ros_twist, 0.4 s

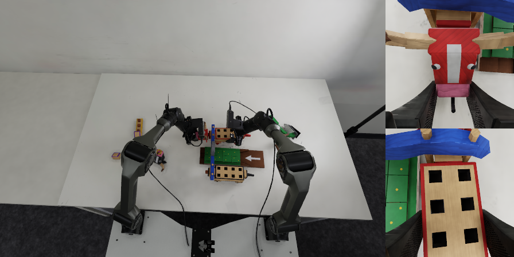R 402 -116 67, 12 50 -86, 99 -4 12, 66. L 396 47 49, 2 -43 -90, -100 -4 -1, 35. Camera -81 34 996, 48 3 -88, 4 -100 -1

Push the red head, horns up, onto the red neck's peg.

right_twist: {linear: {x: -0.010, y: 0.025, z: 0.007}, angular: {x: 0.06, y: 0.02, z: 0.03}}
right_gripper: {position: 0.026}
left_twist: {linear: {x: -0.005, y: -0.033, z: 0.009}, angular: {x: -0.06, y: 0.00, z: -0.01}}
left_gripper: {position: 0.000}
